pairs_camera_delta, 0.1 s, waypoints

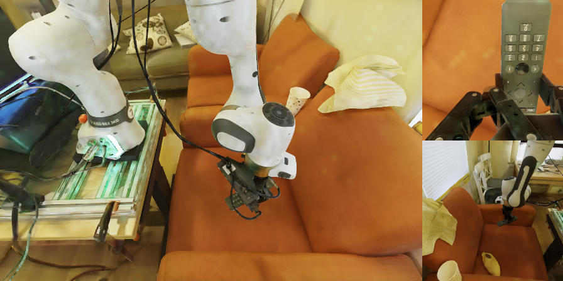R 123 173 672, -4 67 74, -52 -65 55, 45. Camera 827, -6 -69 -72

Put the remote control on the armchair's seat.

position x=+0 y=+30 z=+77 rotation rx=-1.8 ry=+1.9 rz=+1.6 grip=-40
